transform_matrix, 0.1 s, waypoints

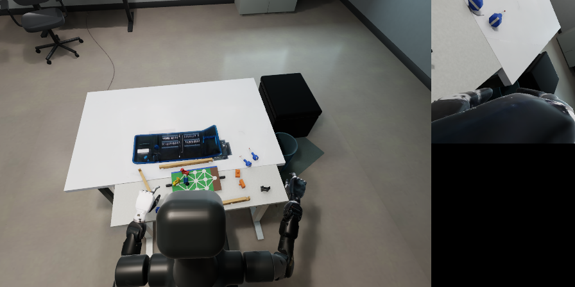R 449 -480 128, 81 22 -54, 58 -42 70, 28, tips -33 87 168, -36 138 179, -33 94 115, -52 94 112, -70 99 108. L 380 211 133, 74 -48 -47, 52 -5 85, 42, tips 3 84 165, 5 148 178, 14 99 111, 32 102 111, 50 107 111. Camera -87 -48 1237, 57 -3 -82, -3 -100 2
right matrix: 0.071 0.580 0.811 0.449 0.882 -0.417 0.221 -0.480 0.466 0.700 -0.541 0.128; gripper: 0.028; thumb: -0.033 0.087 0.168; index: -0.036 0.138 0.179; middle: -0.033 0.094 0.115; ring: -0.052 0.094 0.112; little: -0.070 0.099 0.108
left matrix: 0.435 0.519 0.736 0.380 0.874 -0.049 -0.483 0.211 -0.214 0.854 -0.475 0.133; gripper: 0.042; thumb: 0.003 0.084 0.165; index: 0.005 0.148 0.178; middle: 0.014 0.099 0.111; ring: 0.032 0.102 0.111; little: 0.050 0.107 0.111

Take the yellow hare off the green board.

right matrix: 0.099 0.378 0.921 0.453 0.822 -0.553 0.138 -0.494 0.561 0.743 -0.365 0.135; gripper: 0.033; index: -0.036 0.137 0.178
left matrix: 0.540 0.317 0.780 0.401 0.824 -0.387 -0.414 0.196 0.170 0.866 -0.470 0.119; gripper: 0.038
